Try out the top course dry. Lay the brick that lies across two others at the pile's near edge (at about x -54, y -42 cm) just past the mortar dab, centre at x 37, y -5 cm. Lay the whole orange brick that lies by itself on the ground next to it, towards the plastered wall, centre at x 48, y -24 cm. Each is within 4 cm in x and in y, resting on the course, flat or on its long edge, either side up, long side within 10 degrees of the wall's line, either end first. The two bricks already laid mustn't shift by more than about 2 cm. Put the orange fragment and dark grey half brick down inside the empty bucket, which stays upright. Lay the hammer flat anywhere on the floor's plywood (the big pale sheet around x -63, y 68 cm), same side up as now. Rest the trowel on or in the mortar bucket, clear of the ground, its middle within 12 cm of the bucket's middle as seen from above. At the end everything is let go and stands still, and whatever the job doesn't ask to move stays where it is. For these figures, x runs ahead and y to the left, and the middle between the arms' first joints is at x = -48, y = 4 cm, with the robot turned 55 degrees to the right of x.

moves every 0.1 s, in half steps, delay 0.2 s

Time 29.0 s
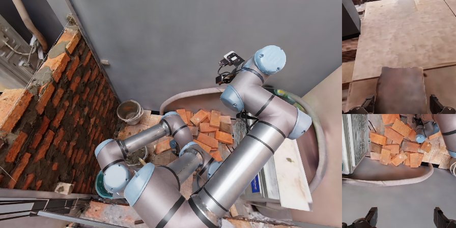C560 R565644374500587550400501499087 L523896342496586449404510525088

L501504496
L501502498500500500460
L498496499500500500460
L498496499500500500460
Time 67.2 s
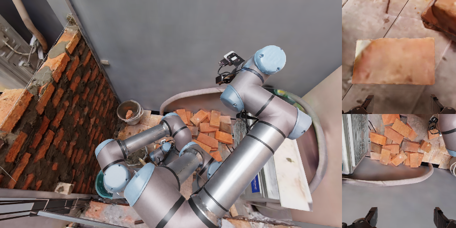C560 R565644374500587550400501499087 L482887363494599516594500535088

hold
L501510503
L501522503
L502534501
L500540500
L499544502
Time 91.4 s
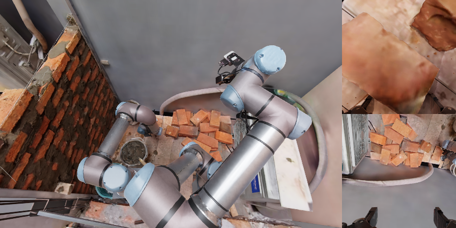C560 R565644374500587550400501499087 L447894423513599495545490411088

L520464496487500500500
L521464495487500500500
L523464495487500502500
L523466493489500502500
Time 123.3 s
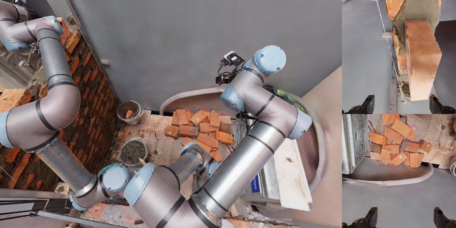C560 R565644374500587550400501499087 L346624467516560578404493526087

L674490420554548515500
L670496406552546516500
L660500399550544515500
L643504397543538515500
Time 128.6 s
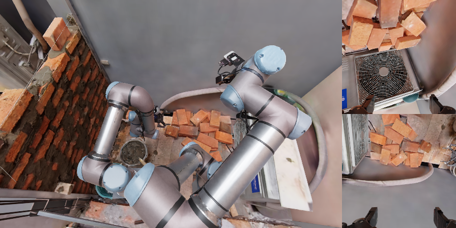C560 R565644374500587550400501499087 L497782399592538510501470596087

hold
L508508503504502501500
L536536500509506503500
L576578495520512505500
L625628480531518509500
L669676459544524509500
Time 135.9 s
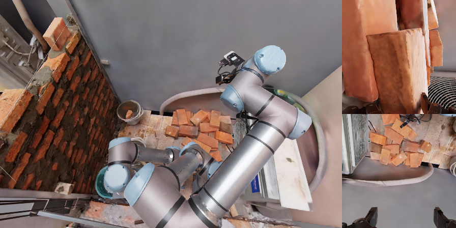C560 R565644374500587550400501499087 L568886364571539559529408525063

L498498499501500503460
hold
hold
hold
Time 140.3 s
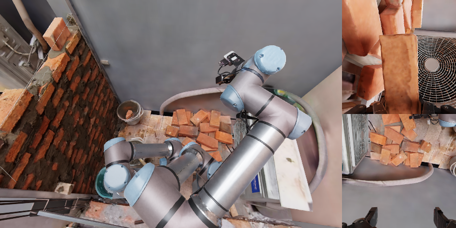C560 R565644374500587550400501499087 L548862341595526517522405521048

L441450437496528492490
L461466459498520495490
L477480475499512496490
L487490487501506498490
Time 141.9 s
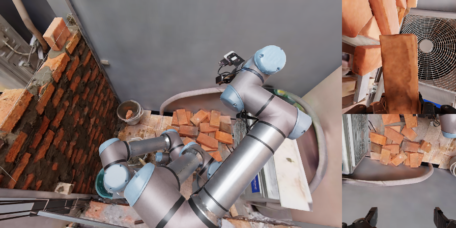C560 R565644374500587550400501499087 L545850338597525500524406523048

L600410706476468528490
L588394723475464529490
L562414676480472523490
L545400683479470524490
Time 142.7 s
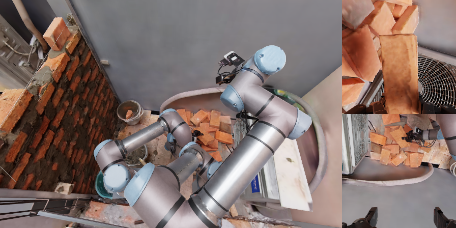C560 R565644374500587550400501499087 L564830382587546517534418546048

L452354676472464526490
L423332685469460527490
L431362645475466523490
L405350641473464524490
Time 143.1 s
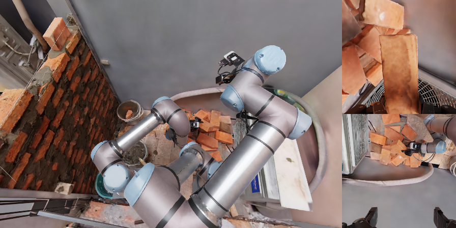C560 R565644374500587550400501499087 L562814404579557523535427559048

L380340628471462524490
L349322624467458527490
L372356593474466521490
L351350577473464522490
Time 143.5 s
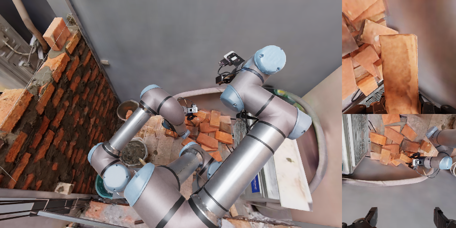C560 R565644374500587550400501499087 L550793424567569527531440574048

L334348559471464522490
L307338543469460523490
L342370530474468519490
L331370511473468518490
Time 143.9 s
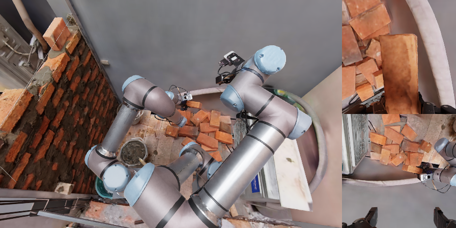C560 R565644374500587550400501499087 L531774433556578528524452584048

L322372494473468518490
L309368476472466520490
L300368460470464519490
L301376446471464517490
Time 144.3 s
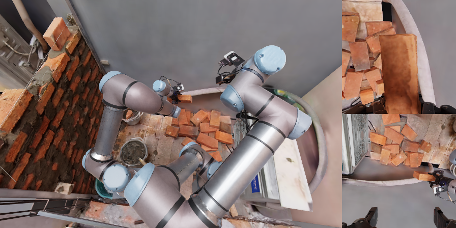C560 R565644374500587550400501499087 L511758435546585526515464592048

L313390435473468516490
L329404430476470515490
L351420429478474514490
L376434436481478512490
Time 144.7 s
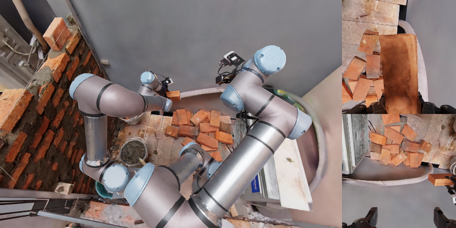C560 R565644374500587550400501499087 L487743429537590522504475597048

L401450445484482509490
L430464459489488507490
L455478472492492504490
L474488485495496502490
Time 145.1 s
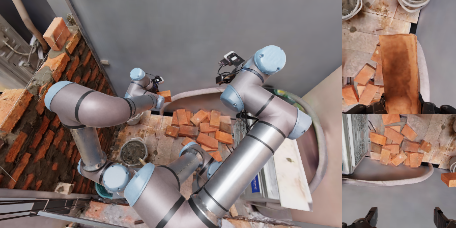C560 R565644374500587550400501499087 L473736422531593518497482598048

L486494491
L493498495
L497500497
hold
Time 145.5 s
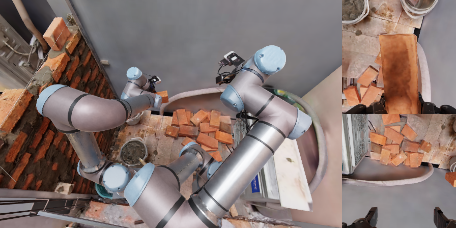C560 R565644374500587550400501499087 L470734420530594517495484599048

hold
L496494505500498500490
L487478525503494499490
L471452553503486497490
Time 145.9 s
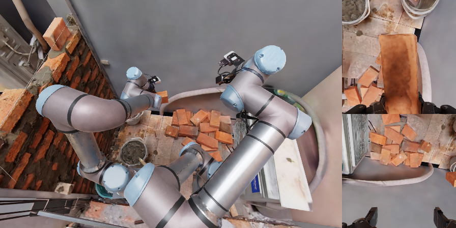C560 R565644374500587550400501499087 L470734419530594516495484599048

L448418590506478496490
L420380621508470494490
L388340647509462493490
L404364619508468494490
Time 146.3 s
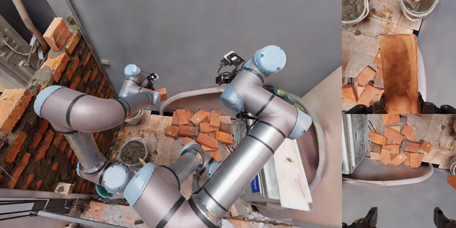C560 R565644374500587550400501499087 L466728426530594519489483598048

L375332628509462493490
L343300630511456491490
L367332604511464493490
L327292608513458494490
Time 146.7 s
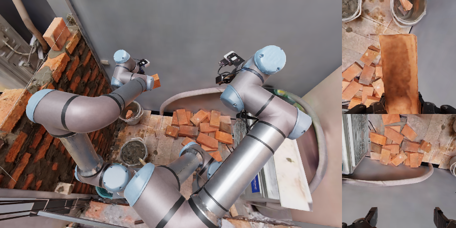C560 R565644374500587550400501499087 L452710442529592527474481595048

L368342575508468494490
L325296573511460493490
L364340550508470494490
L315290544513460494490
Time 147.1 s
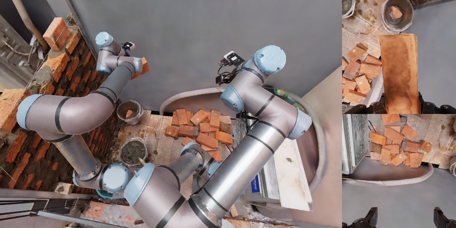C560 R565644374500587550400501499087 L434688454526590535458478588048

L355334528510470495490
L306282516513460494490
L350330505510468495490
L305280483513458494490
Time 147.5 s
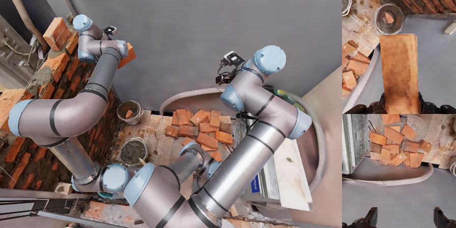C560 R565644374500587550400501499087 L417669458523588541447476581048

L348328481510468495490
L309280453514458496490
L354328458511468498490
L319286425514460496490
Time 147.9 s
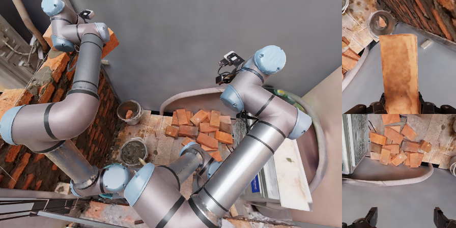C560 R565644374500587550400501499087 L396646458518586548435474571048

L362334435511470498490
L333298400512462496490
L376344419510470497490
L354312384512464496490
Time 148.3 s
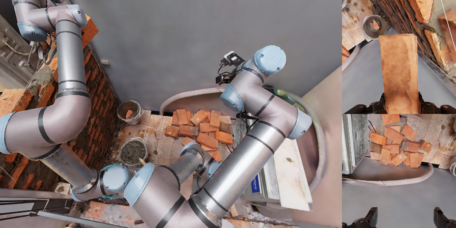C560 R565644374500587550400501499087 L374621450511583555424472558048

L393358406510472497490
L377330373513466498490
L374316344513462498490
L399350370511468498490
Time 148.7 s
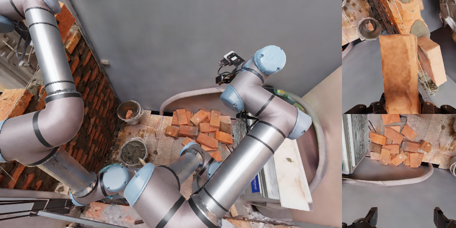C560 R565644374500587550400501499087 L360603439505581559417471547048

L404344350513466498490
L415354348513468498490
L426362347513468500490
L439378358511472499490
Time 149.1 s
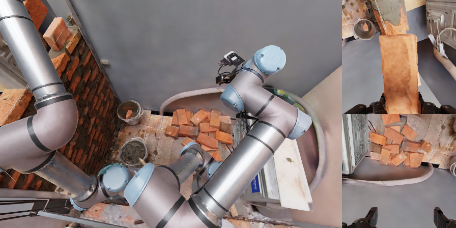C560 R565644374500587550400501499087 L345582420496578563410470532048

L458408390508478501490
L472440427506486500490
L485464457504492501490
L493480478
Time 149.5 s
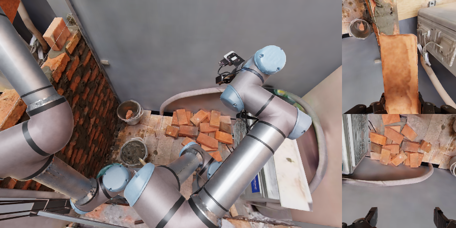C560 R565644374500587550400501499087 L338569404489575565407469521048

L497488490
L498492495
L498496499
hold
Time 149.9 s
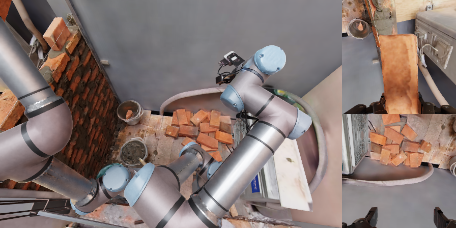C560 R565644374500587550400501499087 L337567402488575566407469519048

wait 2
L481572538484496490490
L447740604450488474490
L447738604450488474490
L457710589455490476490
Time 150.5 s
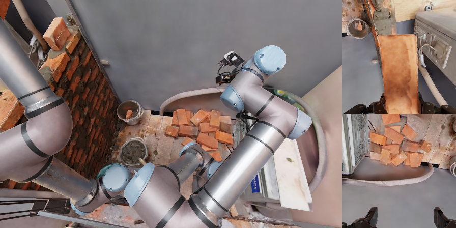C560 R565644374500587550400501499087 L336570403488576564406470518048

L454804603434486471490
L468742576448488478490
L477698560458490481490
L482702551455490482490
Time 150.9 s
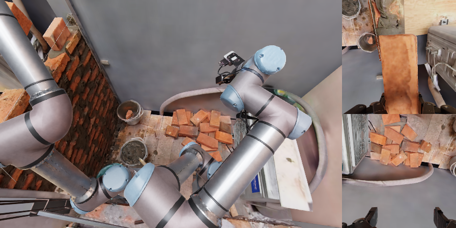C560 R565644374500587550400501499087 L329601416495590544403486518048

L490644535469494487490
L494608523475496492490
L497568514485498495490
L500538506491500497490
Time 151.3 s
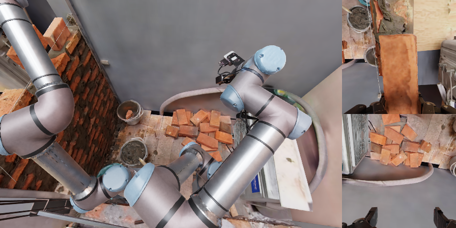C560 R565644374500587550400501499087 L327620421499595531402494516048

L501522503
L501514503
L502508501
hold
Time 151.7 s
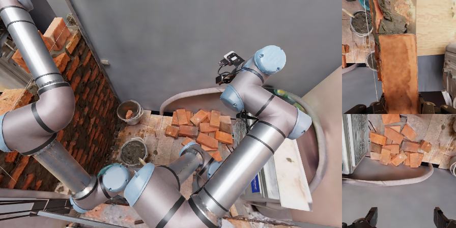C560 R565644374500587550400501499087 L327626423500596526401496516048

hold
hold
hold
hold
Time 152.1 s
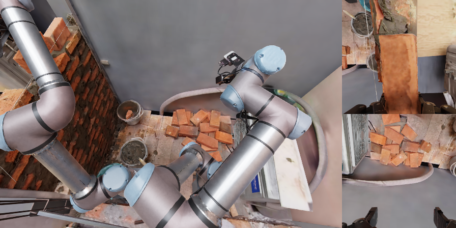C560 R565644374500587550400501499087 L327627423501597525401497516048

L500510500
L500522500
L500534500
L501540498
L501544498
L501546498
L501542498
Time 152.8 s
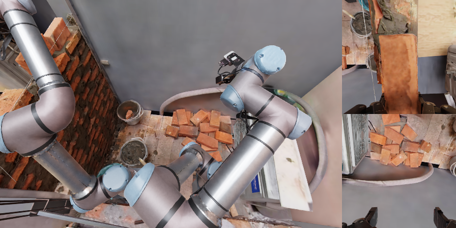C560 R565644374500587550400501499087 L327631423501597525401497516048

L501532498502500501518
L501520498502500501518
L500510500502500501518
L500504500500500500518
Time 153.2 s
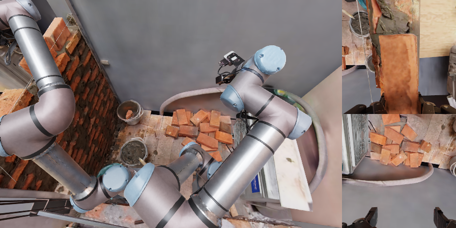C560 R565644374500587550400501499087 L327636423501597525401496516048

L500500500500500500518
L501506498
L501506498
L500506500
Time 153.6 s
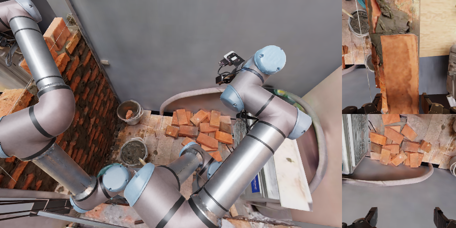C560 R565644374500587550400501499087 L327636423500596526401496516066

L500504500
hold
hold
hold
hold
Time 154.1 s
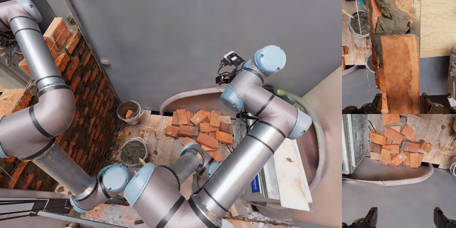C560 R565644374500587550400501499087 L327637423501597525401497516066

L499486496
L499476491
L498466487
L498460482
L497464484
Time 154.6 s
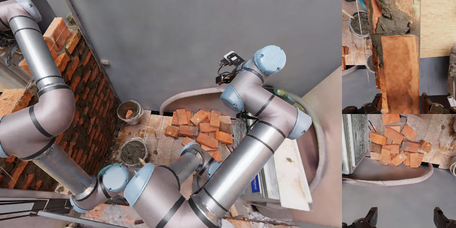C560 R565644374500587550400501499087 L327635422501597525401496516066

L498462482
L498460482
L498458482
L496456480
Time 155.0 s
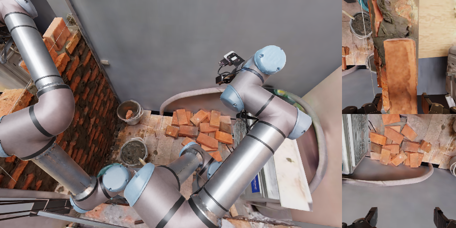C560 R565644374500587550400501499087 L327631421501597525401496516066

L498462482
L498472487
L499482491
L498490495
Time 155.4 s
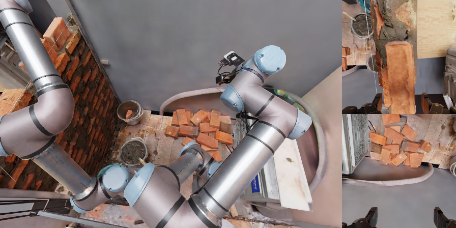C560 R565644374500587550400501499087 L327626418501597525401496516066

L499496497
hold
hold
hold
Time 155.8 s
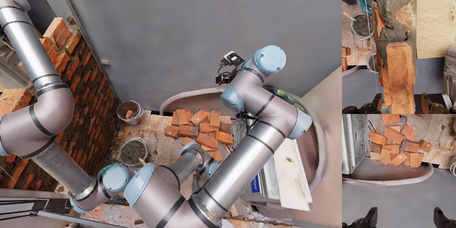C560 R565644374500587550400501499087 L327625418501597526401496516066

hold
R498494499
R489476494
R477448486500498500500
R460414476501496498500
R440380460501494498500
R418348442501492498500
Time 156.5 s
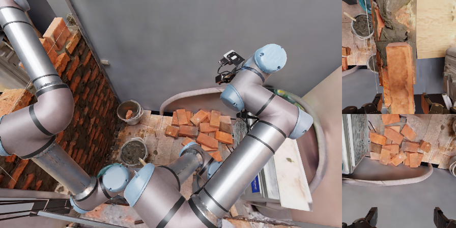C560 R564641373500587550400501499087 L326625418501597526401496516066

R397322420501490496500
R375304396501490496500
R397346412501492496500
R380340389501490496500
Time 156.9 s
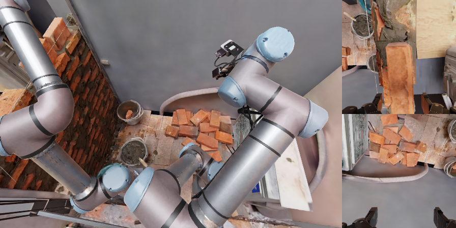C560 R555625367499587550400502496087 L326625418501597526401496516066

R364338362501490496500
R388372383501492498500
R366364350501490498500
R349368319501490498500
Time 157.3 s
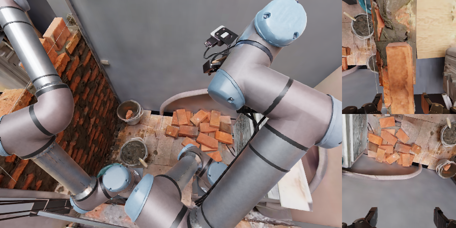C560 R541605355499586550400503492087 L326625418501597526401496516066

R375396349501490498500
R357398313501490496500
R347410282501488496500
R376432320501492496500
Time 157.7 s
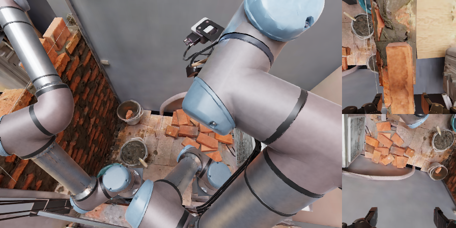C560 R523588334497586550401504487087 L326625418501597526401496516066

R364444288501490496500
R360462263501490496500
R389476307501492498500
R383490282501490498500
